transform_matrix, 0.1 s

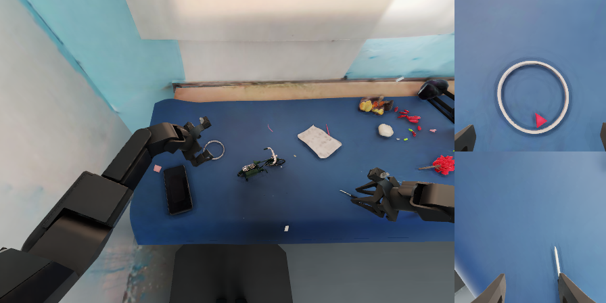R 381 -376 73, 33 42 -85, 79 -61 0, 40. L 562 106 58, 29 -52 -80, -87 -49 0, 99. Base. Camera 217 23 624, 50 0 -87, 0 -100 0
right matrix: 0.513 0.793 0.328 0.381 0.673 -0.609 0.421 -0.376 0.533 0.005 -0.846 0.073; gripper: 0.040
left matrix: 0.396 -0.869 0.295 0.562 -0.695 -0.494 -0.522 0.106 0.599 0.002 -0.801 0.058; gripper: 0.099
base: 0.000 0.000 0.000

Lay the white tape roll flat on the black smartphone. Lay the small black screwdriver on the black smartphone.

right matrix: 0.505 0.809 0.300 0.379 0.692 -0.587 0.420 -0.398 0.516 -0.005 -0.857 0.068
left matrix: 0.408 -0.866 0.288 0.566 -0.699 -0.499 -0.512 0.105 0.588 0.008 -0.809 0.056; gripper: 0.100
